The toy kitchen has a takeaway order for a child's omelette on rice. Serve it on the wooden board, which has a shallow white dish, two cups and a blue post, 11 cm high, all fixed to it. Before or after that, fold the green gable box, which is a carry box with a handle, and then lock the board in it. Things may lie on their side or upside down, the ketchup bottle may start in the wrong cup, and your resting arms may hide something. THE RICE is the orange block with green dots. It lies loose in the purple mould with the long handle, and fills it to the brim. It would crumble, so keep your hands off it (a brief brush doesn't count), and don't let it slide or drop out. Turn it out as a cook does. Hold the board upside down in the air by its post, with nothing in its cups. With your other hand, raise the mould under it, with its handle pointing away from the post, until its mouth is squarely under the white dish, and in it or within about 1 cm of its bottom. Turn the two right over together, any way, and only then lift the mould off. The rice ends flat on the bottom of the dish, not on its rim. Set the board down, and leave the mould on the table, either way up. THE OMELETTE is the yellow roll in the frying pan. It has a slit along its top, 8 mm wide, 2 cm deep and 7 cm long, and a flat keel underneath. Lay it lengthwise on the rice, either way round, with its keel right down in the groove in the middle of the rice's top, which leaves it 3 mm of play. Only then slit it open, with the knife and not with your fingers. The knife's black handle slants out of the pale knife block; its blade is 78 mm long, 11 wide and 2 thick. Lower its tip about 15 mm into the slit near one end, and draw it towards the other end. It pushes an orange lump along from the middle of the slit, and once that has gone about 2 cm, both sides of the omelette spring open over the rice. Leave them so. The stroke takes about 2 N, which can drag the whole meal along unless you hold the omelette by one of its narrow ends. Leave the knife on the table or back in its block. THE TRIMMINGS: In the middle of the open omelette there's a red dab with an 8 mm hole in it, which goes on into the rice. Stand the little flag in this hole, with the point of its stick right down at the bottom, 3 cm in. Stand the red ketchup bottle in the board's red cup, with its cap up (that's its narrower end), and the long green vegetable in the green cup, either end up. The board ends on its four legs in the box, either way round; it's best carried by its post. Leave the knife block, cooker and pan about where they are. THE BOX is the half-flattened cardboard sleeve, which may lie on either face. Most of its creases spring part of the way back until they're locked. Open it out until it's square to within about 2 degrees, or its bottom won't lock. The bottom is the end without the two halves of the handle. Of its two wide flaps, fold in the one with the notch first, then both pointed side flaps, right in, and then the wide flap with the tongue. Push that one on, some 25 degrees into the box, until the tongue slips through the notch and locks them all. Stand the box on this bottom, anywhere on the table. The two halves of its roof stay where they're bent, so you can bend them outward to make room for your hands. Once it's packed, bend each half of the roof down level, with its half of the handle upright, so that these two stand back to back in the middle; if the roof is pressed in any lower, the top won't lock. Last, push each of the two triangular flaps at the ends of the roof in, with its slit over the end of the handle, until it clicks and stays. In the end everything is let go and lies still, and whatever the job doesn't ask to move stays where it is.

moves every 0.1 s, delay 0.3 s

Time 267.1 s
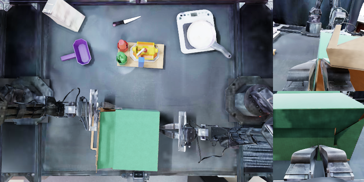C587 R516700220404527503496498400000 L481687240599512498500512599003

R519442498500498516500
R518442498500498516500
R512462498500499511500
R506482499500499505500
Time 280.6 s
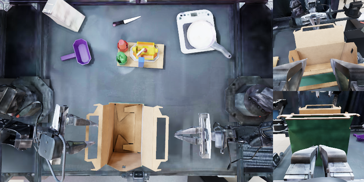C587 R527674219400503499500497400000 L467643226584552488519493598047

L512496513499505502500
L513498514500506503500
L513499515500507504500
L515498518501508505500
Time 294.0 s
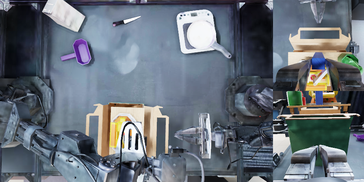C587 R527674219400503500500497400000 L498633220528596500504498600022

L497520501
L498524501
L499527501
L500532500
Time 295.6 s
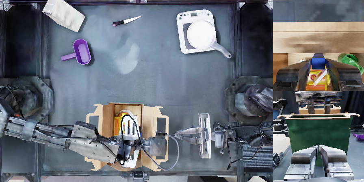C587 R527674219400503500500497400000 L496675220529596500504499600022

L501514500
L501513500
L501513501
L501513500
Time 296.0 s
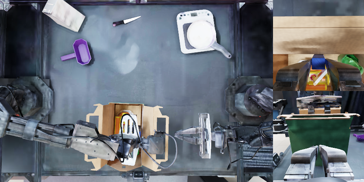C587 R527674219400503500500497400000 L496678220530595500504499600022

L501511500
L500510500
L500509501
L501507501
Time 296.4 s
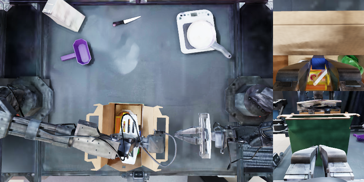C587 R527674219400503500500497400000 L496681220530595500504499600022

L501506500
L500505500500500501521
L500505501500499501521
L500506500500500501517
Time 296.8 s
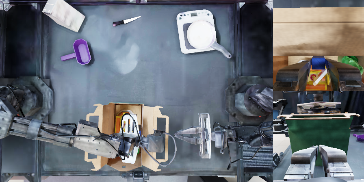C587 R527674219400503500500497400000 L496682220530595500504499600022

L500505501
L500505500
L500503501
L500502502
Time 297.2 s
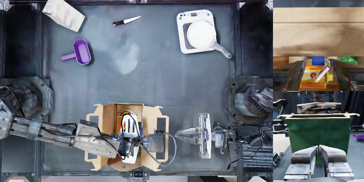C587 R527674219400503500500497400000 L497683220530595500504499600041

hold
hold
hold
hold
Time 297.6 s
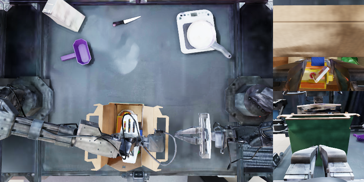C587 R527674219400503500500497400000 L496684220530596500504499600041

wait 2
L500485500
L500470501
L501462500
L502454498
L501448496499501496500
L500448495499501496500
L500454482496504493500
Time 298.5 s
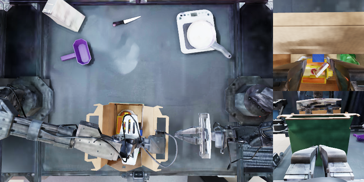C587 R527674219400503500500497400000 L496679220527596500504498600041

L498460469494508490500
L497462461493510488500
L496465457492511488460
L496469457491511488460
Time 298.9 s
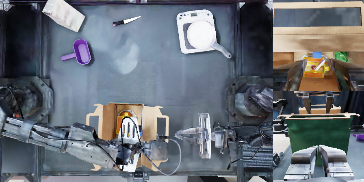C587 R527674219400503500500497400000 L496667217529596498506500600041

L495473461491511489473
L493476461490511489493
L491478460490511490500
L491480461490510490500
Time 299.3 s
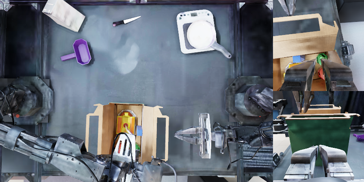C587 R527674219400503500500497400000 L495658202540590484521508597000

L489481460490510490500
L488480460489510490500
L488480462489509490500
L486480462489508490500
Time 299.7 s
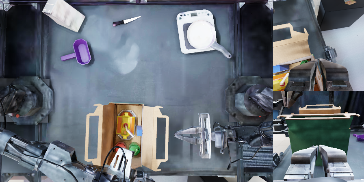C587 R527674219400503500500497400000 L493654189546583469534515593000

L484480462488509490500
L484480464489508490500
L483479465487507490500
L481479465486507489500
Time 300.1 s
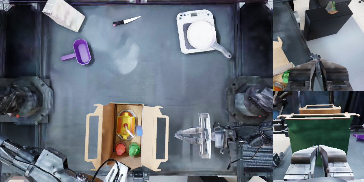C587 R527674219400503500500497400000 L490650176550574455546522586000

L482480470488505490500
L479479471486504489500
L475478471484503487500
L481480479487502490500
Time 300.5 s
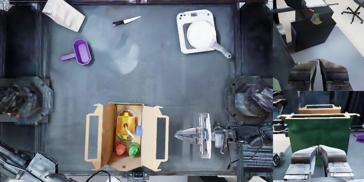C587 R527674219400503500500497400000 L485647165553563443554526580000

L478483486487499489500
L475485492486496487500
L471488506484492485500
L477491506491493490500
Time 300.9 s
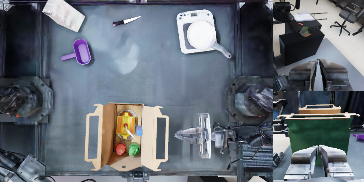C587 R527674219400503500500497400000 L478643156558547433560531574000

L479496515492489491500
L483502526495486493500
L481509534495484495500
L482511537497485496500
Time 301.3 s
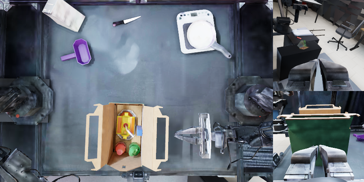C587 R527674219400503500500497400000 L470641157568528433560531574000

L486512538500486495500
L487513538502487496500
L487515536503488497500
L491511525502492498500
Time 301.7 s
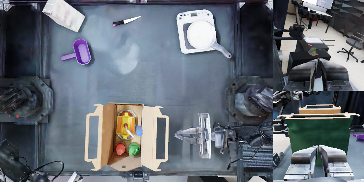C587 R527674219400503500500497400000 L464644170583519447547529583000

L492513525503493498500
L492515529504492498500
L490516535505490498500
L493513524504493499500
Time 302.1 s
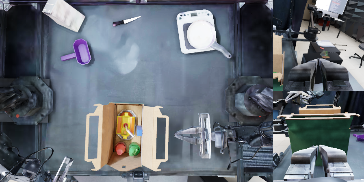C587 R527674219400503500500497400000 L461648180588518457538526589000

L492513524505494499500
L492516529506492499500
L490518534506491499500
L493514523505494499500
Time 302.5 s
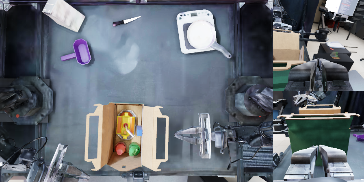C587 R527674219400503500500497400000 L458652191593518467529521593000

R493500499500501500500 L494514524506494499500
R486500500501502500500 L493517528507493500500
R480499499500503500500 L492520535508492500500
R484499501 L494514524506495500500
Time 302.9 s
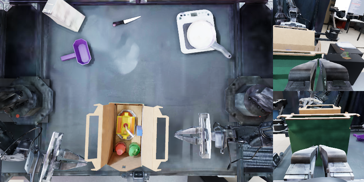C587 R527674219400503499500497400000 L456657202596518479519515597000

R484498501 L495515524507495501500
R484496500 L496518525507494501500
R482495501501502500500 L496518527507493502500
R485496501 L497516524507494501500
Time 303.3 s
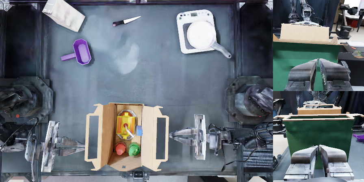C587 R522674218400503501499497400000 L453661212597519487511509599000

R486495501 L505510514505497501500
R487494502 L511504506503499500500
R488494502 L514502501
R490493502 L513500498
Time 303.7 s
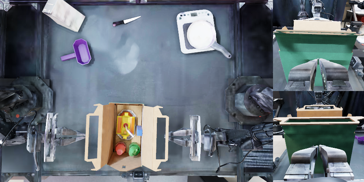C587 R517673218400503502498498400000 L452666221598521496504503600000

R491493501 L512499495
R491493501 L511498495
R492492502 L510499495
R492492502 L510499496
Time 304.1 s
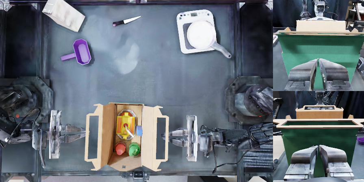C587 R515672218400504502498499400000 L456666222598521497503501600000

R493493502 L509499496
R494493502 L506499496
R496494501 L504501497
R497494501 L503501497
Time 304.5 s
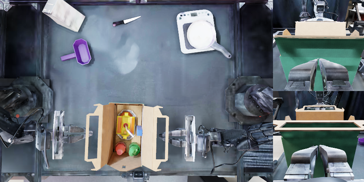C587 R513672218400504502498499400000 L458666222598521497503501600000

R497494501 L503501497
R497495502 L503500497
R497495502 L502500498
R499496502
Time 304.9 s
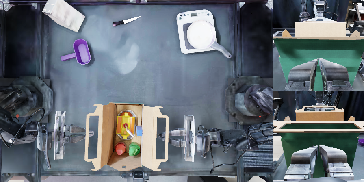C587 R513671218400504502498499400000 L459666222598521497503501600000

R500498500
hold
hold
hold
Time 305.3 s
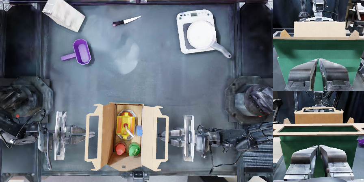C587 R512670219400503503497498400000 L460666221598521496504501600000

L485503501
L471506501500500501500
L470508500
L474495501501501503500
L477482506502499505500
L481470504500499508500
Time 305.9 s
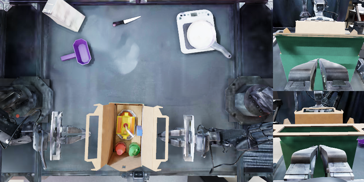C587 R512670219400503503497498400000 L455666221598521496503502600000

L486464500499500510500
L497463500499500513536
L504463499499500515536
L513469499498499518526
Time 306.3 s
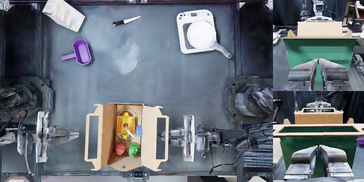C587 R512670219400503503497498400000 L447657222596528497503500600000

L517475497498499520507
L523482496498500521500
L526486494498500522500
L531490493497500522500
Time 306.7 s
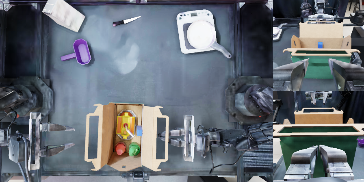C587 R512670219400503503497498400000 L450646223588547500501499600035

L533492492497500522500
L535498492497500522500
L536501492497500522500
L537507493498500520500
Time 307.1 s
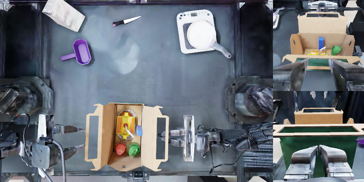C587 R512670219400503503497498400000 L461643222572570501500499600035

L537511494498500518500
L529509494498500514500
L527514494498500513500
L527518495498501512500
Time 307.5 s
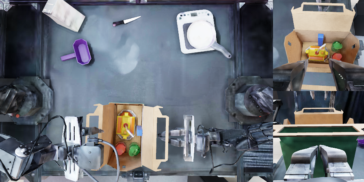C587 R512670219400503503497498400000 L474646221550586501499499600035

L526521496499501511500
L519525497499500508500
L511530496498501505500
L508529496498501503500
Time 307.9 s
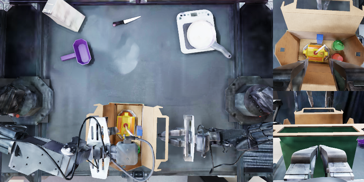C587 R512670219400503503497498400000 L482653221536593501498500600035

L504530498
L501530498
L500526497
L499516498
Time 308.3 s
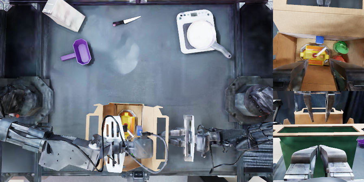C587 R512670219400503503497498400000 L487666220528596501497500600035

L499512498
L499510498
L499510498
L499509499
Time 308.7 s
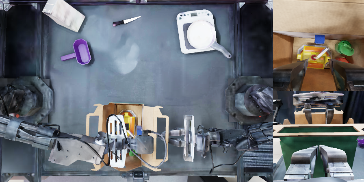C587 R512670219400503503497498400000 L487673220528596501498500600035

L499507498
L499506499
L499506498
L499505499
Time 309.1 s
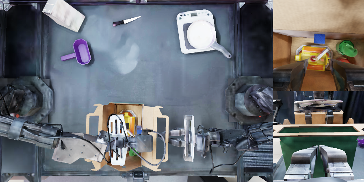C587 R512670219400503503497498400000 L487678220528596501498500600035

L499504499
L498501499
L499498499
L499497499
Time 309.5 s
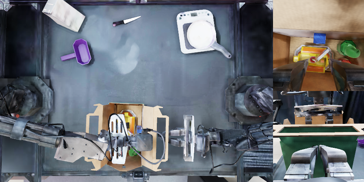C587 R512670219400503503497498400000 L487681220528596501498500600035

L499497498
L499497498
L499495499
L499496499
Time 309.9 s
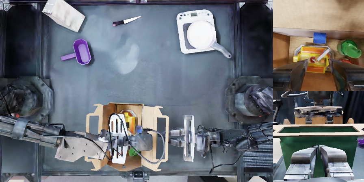C587 R512670219400503503497498400000 L487682220528596501498500600035

L499495499
L500496499
L499497499
L500498499
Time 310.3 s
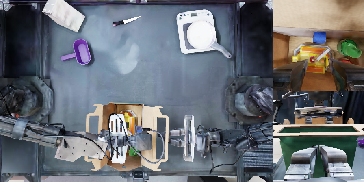C587 R512670219400503503497498400000 L487682220528596500498500600035

hold
hold
hold
L500505499
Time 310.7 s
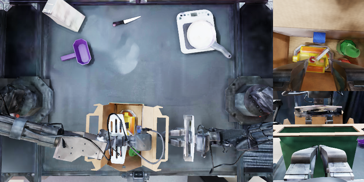C587 R512670219400503503497498400000 L487681220529596500498501600035

L501511499
L501516500
L501519501
L500520501
L500520501
L499517501
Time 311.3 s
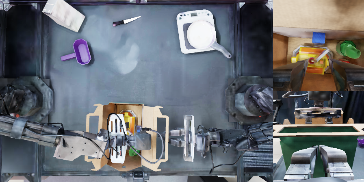C587 R512670219400503503497498400000 L487683220530595499498501600035

L499514501
L499512501
L500511500
L499510503501500502493
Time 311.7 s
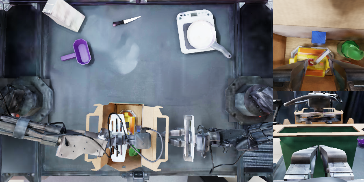C587 R512670219400503503497498400000 L487686220531595499498502600035

L499509507501500502493
L499508509501500502488
L500507511501500501492
L500506510501500501489
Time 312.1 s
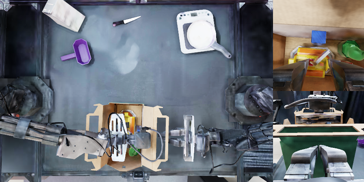C587 R512670219400503503497498400000 L487687220530595499498502600030

L500504510501500501493
L500503508501500501492
L499503508500500501495
L499503506
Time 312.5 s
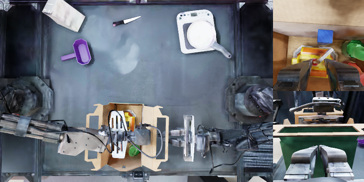C587 R512670219400503503497498400000 L487688222530595500498501600016

L500502505
L501501503
L501501503
L500501503
